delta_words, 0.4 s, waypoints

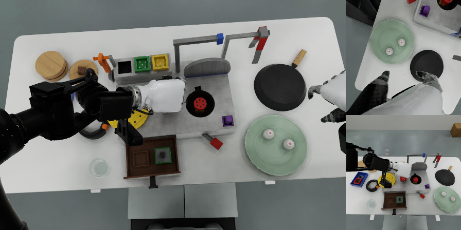R 314 650 218, -17 99 2, -40 -9 91, 50, tips 0 115 196, 2 182 210, -15 120 159, -37 126 155, -58 132 150. L -44 728 274, -1 93 37, 99 5 -10, 57, tips 5 93 199, 6 180 212, 18 115 159, 40 119 155, 62 123 151. Camera 861, -4 95 30, 100 4 0

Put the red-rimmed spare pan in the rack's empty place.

R open 4t500501500 L left 1 down 31 away 1 tipaway 0 open 7i500500500
